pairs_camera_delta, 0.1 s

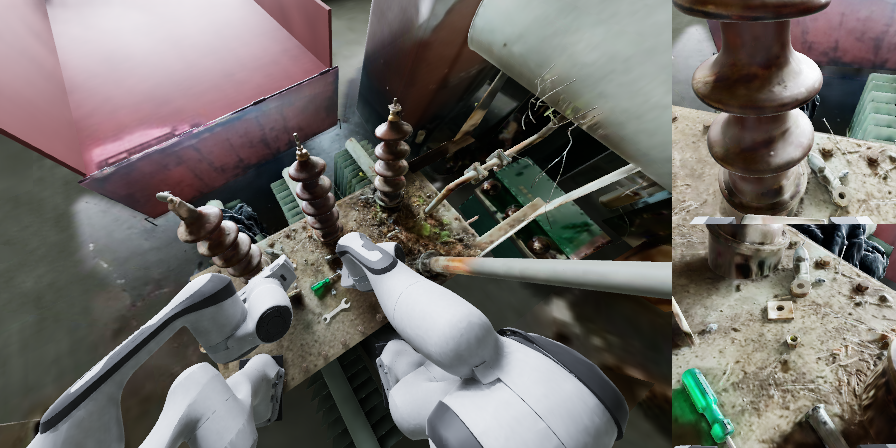R 19 153 815, -62 22 75, 12 -92 37, 52. L -242 165 635, -44 -9 89, 72 -63 29, 36. Camera 962, 0 -39 -92

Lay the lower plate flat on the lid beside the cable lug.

R: position x=+41 y=-2 z=-21 rotation rx=-1.7 ry=+2.0 rz=+0.4 grip=+1 | L: position x=+19 y=+8 z=+37 rotation rx=+1.2 ry=+0.9 rz=-0.3 grip=-11
